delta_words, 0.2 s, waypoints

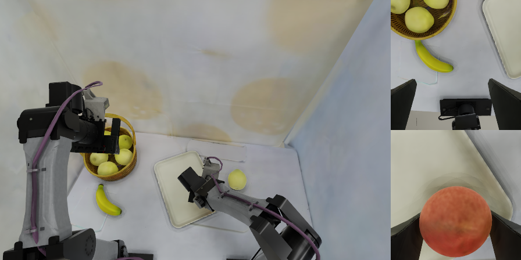R 32 816 297, 12 86 49, 97 0 -23, 71. L -289 530 347, 3 87 49, 100 0 -6, 87. Camera 850, -1 78 62, 100 1 0

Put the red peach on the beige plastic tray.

R left 1 up 1 away 1 tipaway 0 open 16 L right 0 tipaway 0
